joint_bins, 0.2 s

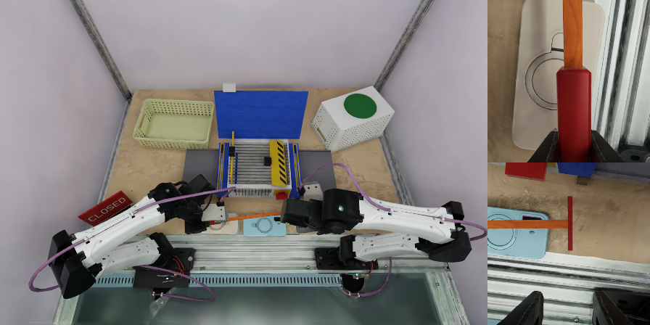R joints 79 63 63 -85 20 72, 86 -151 179, 34 3 -94, 12 -99 1, 30. L joints -50 55 42 -64 8 33, 97 159 97, 4 -25 -97, -99 -13 -1, 16. Camera -166 25 949, 50 1 -87, 0 -100 -1

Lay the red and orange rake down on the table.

126 128 126 132 127 125 85 128 129 128 129 128 129 0
